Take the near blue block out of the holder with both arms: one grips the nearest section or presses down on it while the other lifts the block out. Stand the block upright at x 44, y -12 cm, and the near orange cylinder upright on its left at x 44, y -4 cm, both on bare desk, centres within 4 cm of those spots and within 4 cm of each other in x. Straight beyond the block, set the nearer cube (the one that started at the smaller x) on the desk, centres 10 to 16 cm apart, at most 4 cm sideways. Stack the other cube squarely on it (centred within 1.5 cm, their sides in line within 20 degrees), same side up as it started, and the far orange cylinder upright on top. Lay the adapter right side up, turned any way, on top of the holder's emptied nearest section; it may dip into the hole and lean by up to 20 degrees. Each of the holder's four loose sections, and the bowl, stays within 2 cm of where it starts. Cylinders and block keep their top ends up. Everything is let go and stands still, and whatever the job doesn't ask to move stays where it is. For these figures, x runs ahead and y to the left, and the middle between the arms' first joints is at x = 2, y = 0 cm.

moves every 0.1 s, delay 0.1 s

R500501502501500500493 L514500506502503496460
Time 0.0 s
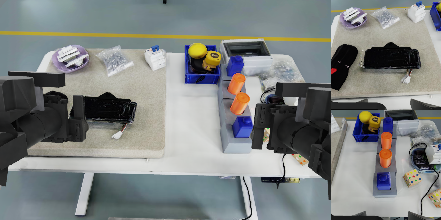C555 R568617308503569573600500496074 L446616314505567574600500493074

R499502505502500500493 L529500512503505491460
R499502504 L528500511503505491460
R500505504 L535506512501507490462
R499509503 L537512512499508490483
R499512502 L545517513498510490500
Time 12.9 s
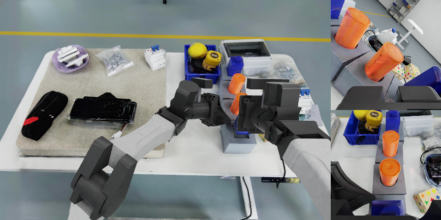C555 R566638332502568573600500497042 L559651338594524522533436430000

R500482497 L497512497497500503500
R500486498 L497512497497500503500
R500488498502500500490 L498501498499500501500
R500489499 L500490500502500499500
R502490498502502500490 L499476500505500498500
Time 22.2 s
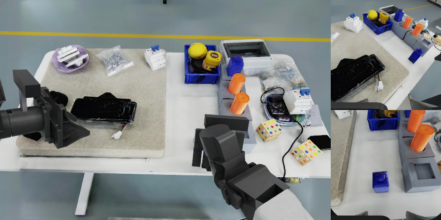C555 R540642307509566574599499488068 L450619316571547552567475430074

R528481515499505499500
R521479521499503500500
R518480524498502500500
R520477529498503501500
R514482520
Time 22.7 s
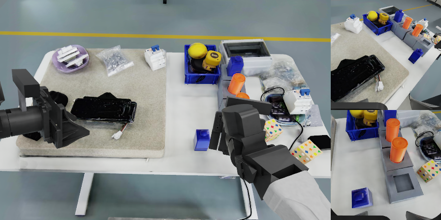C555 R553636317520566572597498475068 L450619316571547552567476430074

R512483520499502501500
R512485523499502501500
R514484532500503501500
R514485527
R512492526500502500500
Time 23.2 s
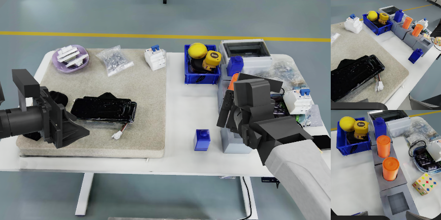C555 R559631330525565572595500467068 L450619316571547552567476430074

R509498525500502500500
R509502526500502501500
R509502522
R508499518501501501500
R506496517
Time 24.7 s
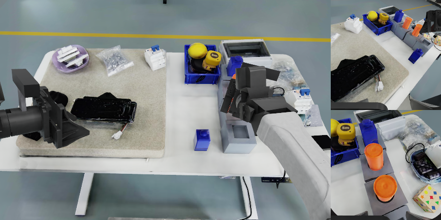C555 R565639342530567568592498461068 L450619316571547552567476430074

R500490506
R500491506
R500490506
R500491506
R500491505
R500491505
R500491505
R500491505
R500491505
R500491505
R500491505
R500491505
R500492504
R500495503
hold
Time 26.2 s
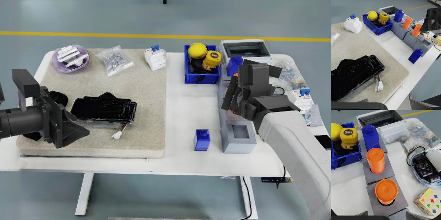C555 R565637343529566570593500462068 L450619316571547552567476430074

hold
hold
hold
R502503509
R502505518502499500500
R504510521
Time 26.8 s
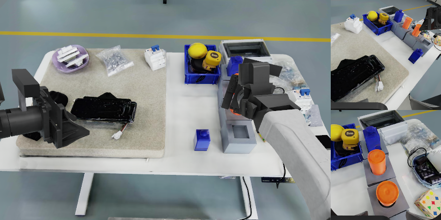C555 R565637346528565570593500463068 L450619316571547552567476430074

R505514518
R505513515
R504510515501500500500
R503507513
R503505512
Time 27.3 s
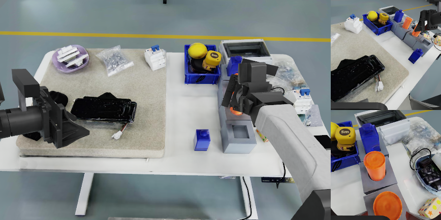C555 R568643351528566570593500463068 L450619316571547552567476430074

R502504509
R502504508
R502503506
R501502505500500500500
R501501504500500500460
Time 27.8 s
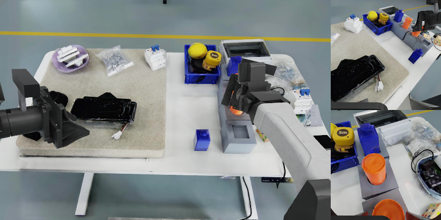C555 R569646354528566570593500463068 L450619316571547552567476430074

R500500503500500500460
R500501500500500500460
R500501499500500500460
R500501499500500500460
R500501499500500500460
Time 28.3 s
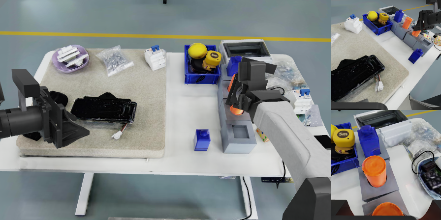C555 R569645355528565570593500463042 L450619316571547552567476430074

R501496491496500500490
R501491483492500499490
R502476483492501499490
R502462485494502499490
R496450486497504499490
R490448485499505500490
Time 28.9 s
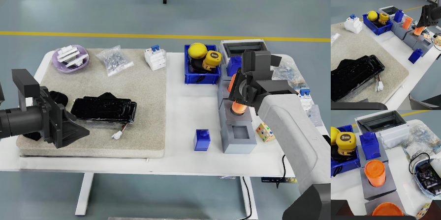C555 R569633353528567569593499463042 L450619316571547552567476430074

R479462479499506499490
R469478475497505499490
R465491472496504499490
R465493470497504500490
R467490472500505500490
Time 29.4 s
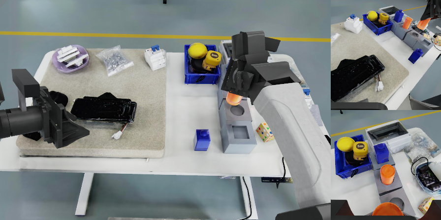C555 R556623349528567569593499463042 L450619316571547552567476430074

R467487472502505500490
R477486476502504499490
R477487475503505499490
R477491473502505499490
R472494471502506499490
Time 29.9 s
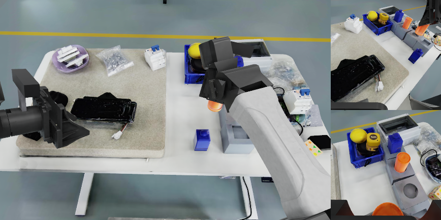C555 R543623344528567569593499463042 L450619316571547552567476430074

R479494475502505500490
R478496475502505500490
R478498475502506500490
R474499474502506499490
R481498478502505499490
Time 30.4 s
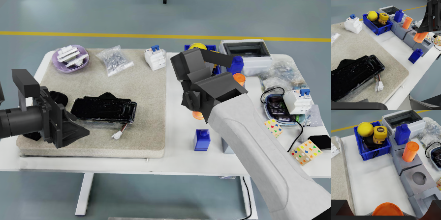C555 R529625337529567568592500462042 L450619316571547552567476430074

R478501481502503499490
R476504484502503499490
R471508484502503498490
R477508487501502498490
R475509493503501500490
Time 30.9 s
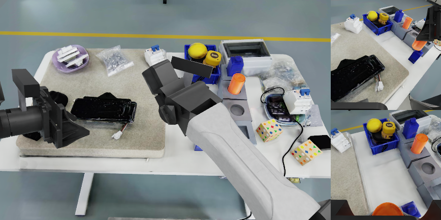C555 R515627331526566570593500464042 L450619316571547552567476430074

R476506499505501502490
R490515502506502501490
R502527503505503501490
R510539499503503499490
R512533498504503500490
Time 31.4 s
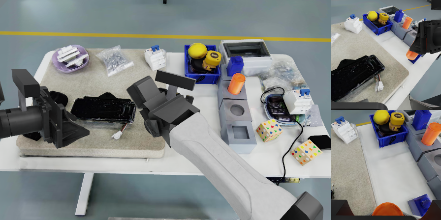C555 R512641330527568568594497465042 L450619316571547552567476430074

R510518502507503503490
R508511505509503505490
R506509505509502504490
R503503504508502503490
R502503502506501502490
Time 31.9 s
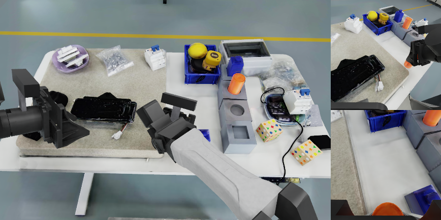C555 R515655328529568567593496464042 L450619316571547552567476430074

R501501503506501502490
R502502501505501501490
R504504499504501500490
R504503499503501500490
R504503499503501500490
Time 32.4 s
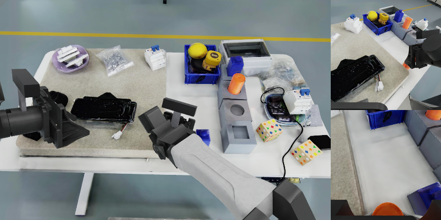C555 R515659328528567569593499464042 L450619316571547552567476430074

R503500499503501500490
R504501499
R504502499
R504502498
R505504496500501498490
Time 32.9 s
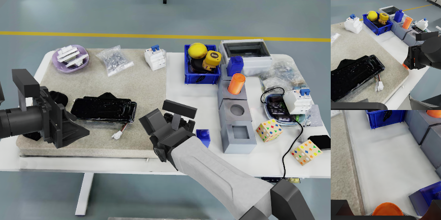C555 R515661329527566570593501464042 L450619316571547552567476430074

R506506495
R506506494
R506506494
R506506494
R507506494
R506506494
R506506493
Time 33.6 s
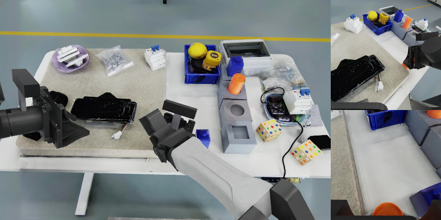C555 R515661330527565571593501463042 L450619316571547552567476430074

R506506493498501498490
R506506493498501498490
R506506493498501498490
R506506493498501498490
R506506493498501498490
R503504496497500498522
R500502500497500497522
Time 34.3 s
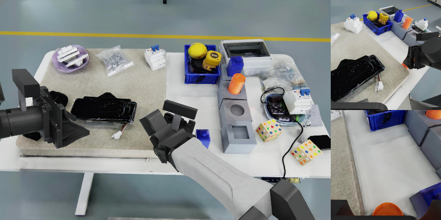C555 R515661330527564571593501463042 L450619316571547552567476430074

R504495492494501495521
R507487487493502494500
R503465481496503496500
R500448477499504498500
R494436475502506501500
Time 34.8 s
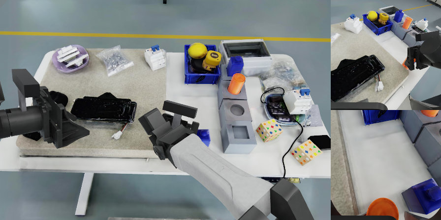C555 R517659325533569564592491462062 L450619316571547552567476430074

R491429474505507504500
R498434473507509505513
R509445470507510505513
R526464469504511503506
R536477471503510502500
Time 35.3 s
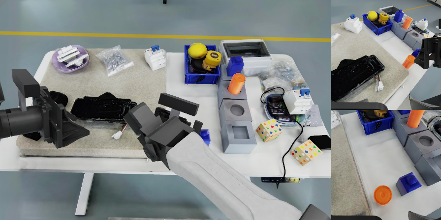C555 R514641317534568565590497456075 L450619316571547552567476430074

R538486475502509501500
R541491480501509501500
R543491487502509502500
R535490491503507502500
R534490493504506502500
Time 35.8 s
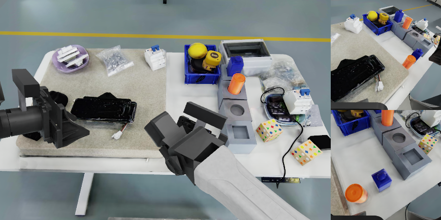C555 R532640306542569559584495445074 L450619316571547552567476430074

R533490496504506503500
R539492496504507503500
R528491499504505503500
R526492501504503503500
R527493502503503504500
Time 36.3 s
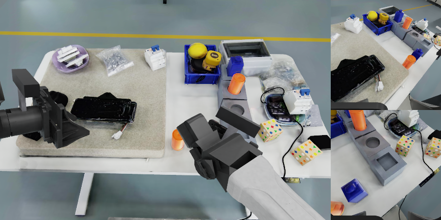C555 R545640303548568555578495438074 L450619316571547552567476430074

R535496501503504504500
R526493502503503504500
R523493504504502504500
R524494507504502504500
R533497506503504504500
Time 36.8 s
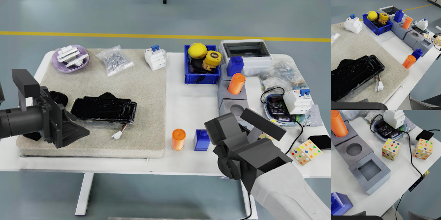C555 R560641302551570550573496431074 L450619316571547552567476430074

R526495506503503503500
R524494508504501503500
R525495510505501503500
R534496511505503503500
R526494510505502502500
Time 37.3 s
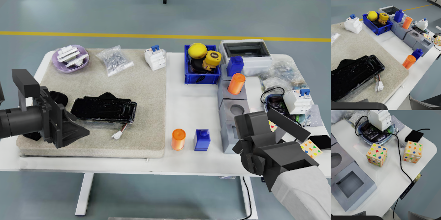C555 R573643302554571545566496425074 L450619316571547552567476430074

R524494512505501502500
R526495513505502502500
R535498514504504502500
R528498512504503501500
R526502514502503501500
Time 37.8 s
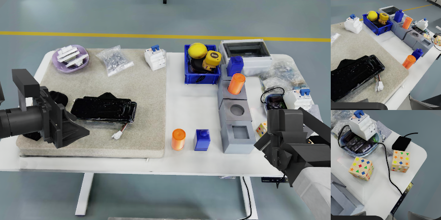C555 R590644304559571540557499418074 L450619316571547552567476430074

R528503516502503501500
R535505517502505501500
R529499516504504500500
R527496521505504500500
R526495524506503500500
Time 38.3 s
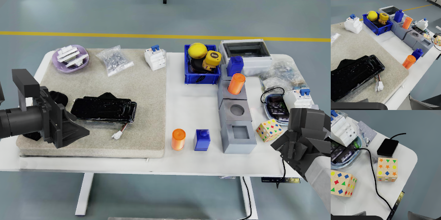C555 R601650304561573532551496414074 L450619316571547552567476430074

R528497526506503500500
R526497521505503500500
R519497519505502500500
R514497519505500500500
R511497518505500499500
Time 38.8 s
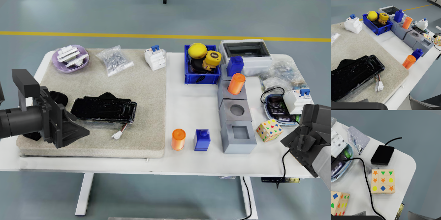C555 R610654308562573528545496411074 L450619316571547552567476430074

R510497516505499499500
R509496516505499499500
R509496515505499499500
R508498513503499500500
R507499512
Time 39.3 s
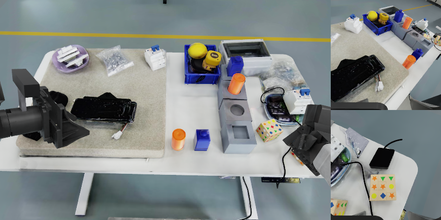C555 R613656309563573528544497410074 L450619316571547552567476430074

R506498511
R504494512504499500500
R503492512504499499500
R502492511504499499500
R502492511504499499500
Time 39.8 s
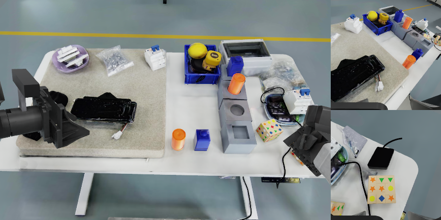C555 R614658309562574527544496410074 L450619316571547552567476430074

R502492511504499499500
R502492511504499500500
R502492510504499500500
R502493510503499500500
R502493509
R502493508
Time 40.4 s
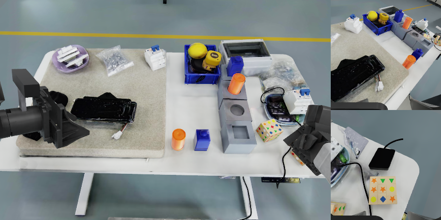C555 R614657310562573528544497410074 L450619316571547552567476430074

R502493507
R501493507
R501494507
R502493507
R501493507
R501494507
R501494507
R501493507
R501493507
R501493507
R501493507
R501494507
R501495506
R501497503
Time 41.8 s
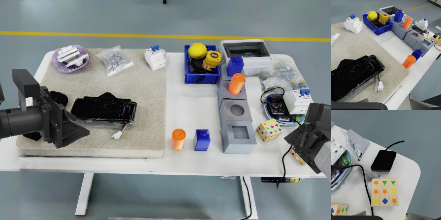C555 R615656311562573529544498410074 L450619316571547552567476430074

R500499502
R501499502
R506504509502498499500
R511508516504497498500
R515514517504497499500
R516517515503498499500
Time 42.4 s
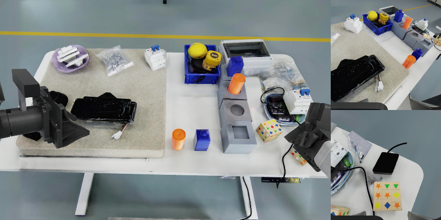C555 R616658314562572531545499411074 L450619316571547552567476430074

R514517511
R512516508501499500500
R510514506
R509513505
R507511504500500500500
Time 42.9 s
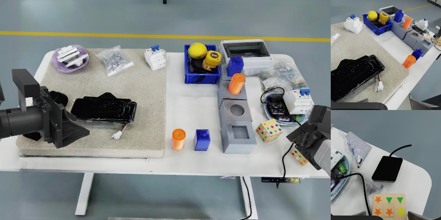C555 R622664317562572532546500411074 L450619316571547552567476430074

R505509503
R504507502
R504505502
R503503502500500500460
R502503501499499500460
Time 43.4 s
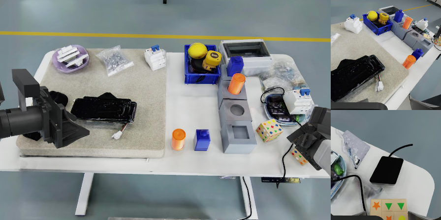C555 R624667317562572532545500411061 L450619316571547552567476430074

R501502501499499500460
R501502500499500500460
R501502500500500500460
R501502500500500500460
R498495494496499501490
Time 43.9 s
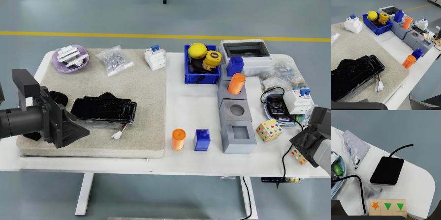C555 R624667318562572532546500411051 L450619316571547552567476430074

R494488488492498503490
R493470491494496502490
R494454496498494501490
R484439504501491500490
R474427510503488499490
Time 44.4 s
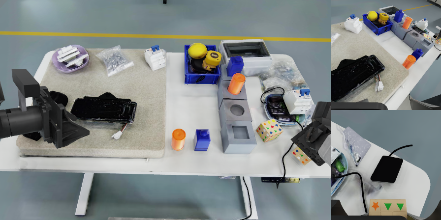C555 R622661316559575529549496413051 L450619316571547552567476430074

R459429516503486499490
R444438518502483499490
R442458513500485500490
R448472506498487501490
R456478502497490501490
